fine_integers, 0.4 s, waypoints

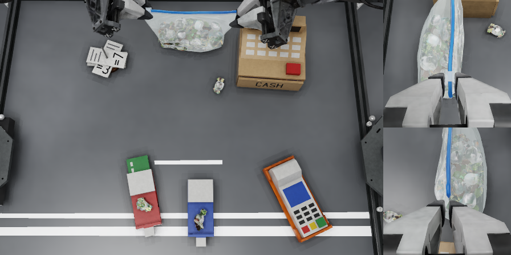R 276 -98 129, 0 80 -60, 100 1 1, 3. L 286 81 150, -1 -79 -62, -100 2 -1, 9. Camera -158 -16 826, 28 1 -96, 0 -100 -1
27611,-9800,12942,-16568,-16769,-8378,307,28648,8066,15019,16642,-16994,8171,898

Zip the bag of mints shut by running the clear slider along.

27719,-10534,12064,-16855,-16702,-8252,0,28608,8606,15210,16603,-17036,8108,0
